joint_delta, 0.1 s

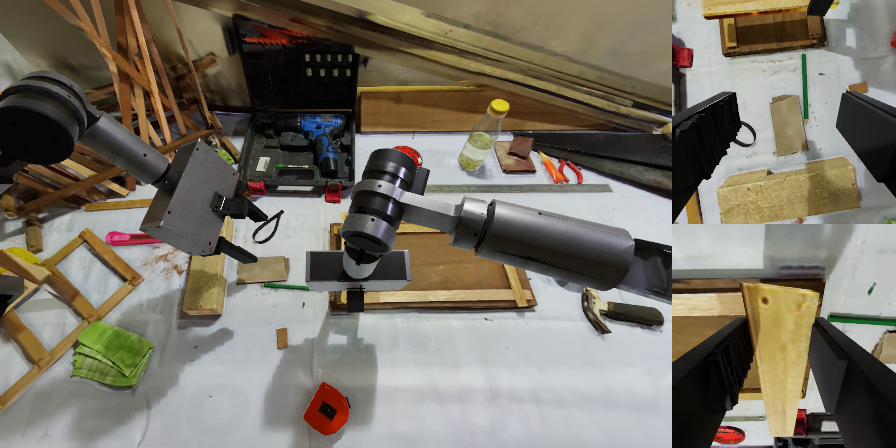R joints 20 89 -3 -50 105 81 -111, 419 -5 74, 16 1 -99, -2 100 0, 38. L joints 0 55 -36 -73 -103 88 34, 478 170 156, -4 -45 -89, -100 9 0, 72. Camera 243 21 611, 50 1 -87, 1 -100 0

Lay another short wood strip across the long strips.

R494501500500496496496501 L500500500500500500500501
